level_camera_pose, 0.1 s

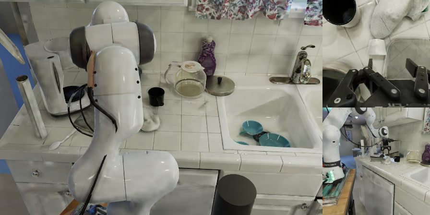R -175 820 1143, 13 99 -5, -44 1 -90, 73. Camera 1095, 0 62 78, 100 0 0
R456705536513599495456501410073

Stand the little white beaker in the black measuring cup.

R456708541520598495455505411073
